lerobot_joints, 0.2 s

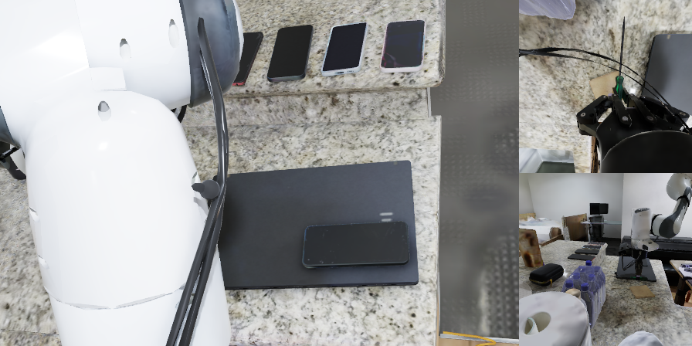R joints -12 22 37 -123 -19 140 -137, 510 237 78, -2 2 -100, -8 -100 -2, 18. Camera -144 -184 789, 69 21 -69, 6 -97 -24
{"j1.pos": -12.2, "j2.pos": 22.5, "j3.pos": 36.7, "j4.pos": -123.3, "j5.pos": -19.0, "j6.pos": 139.7, "j7.pos": -137.4, "grip.pos": 20}

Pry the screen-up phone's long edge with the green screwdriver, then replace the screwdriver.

{"j1.pos": -16.4, "j2.pos": 18.8, "j3.pos": 35.3, "j4.pos": -125.3, "j5.pos": -11.1, "j6.pos": 139.3, "j7.pos": -127.0, "grip.pos": 1}
